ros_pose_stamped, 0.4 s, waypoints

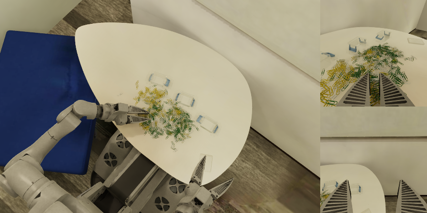R 433 -258 284, 92 -2 -39, -1 -100 1, 119. L 462 136 49, 57 -60 -56, -72 -69 1, 23. Camera 231 -139 1383, 22 18 -96, 64 -77 0
right_pose: {position: {x: 0.4331, y: -0.2580, z: 0.2844}, orientation: {x: 0.834, y: -0.002, z: 0.551, w: 0.009}}
right_gripper: {position: 0.1186}
left_pose: {position: {x: 0.4616, y: 0.1357, z: 0.0490}, orientation: {x: 0.813, y: -0.343, z: 0.432, w: 0.188}}
left_gripper: {position: 0.0231}

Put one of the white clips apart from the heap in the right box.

left_pose: {position: {x: 0.5485, y: 0.0115, z: 0.0691}, orientation: {x: 0.789, y: -0.446, z: 0.368, w: 0.207}}
